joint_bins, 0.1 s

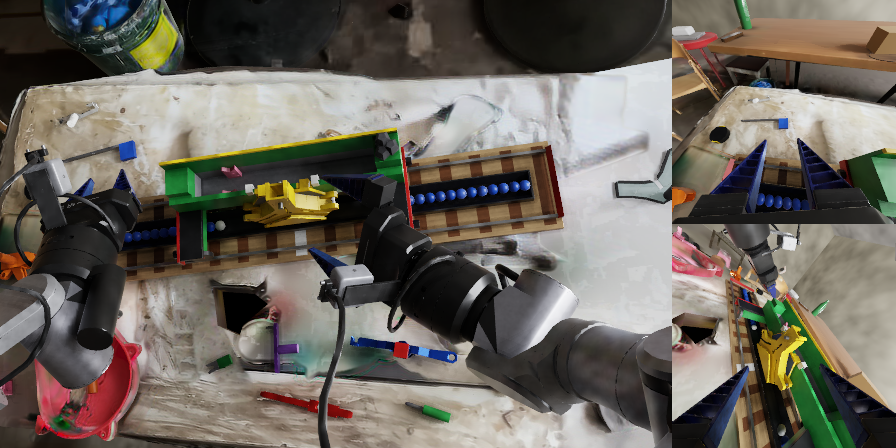R joints -39 -44 91 -70 127 41 46, 360 -49 97, 49 84 -22, 72 -25 65, 103. L joints -9 34 -43 -98 -36 56 2, 424 261 84, 83 22 -52, 26 -97 0, 46. Camera 142 -205 855, 26 17 -95, 3 -99 -17

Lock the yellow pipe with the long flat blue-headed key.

128 128 128 128 128 128 128 255 128 128 128 129 128 127 128 113
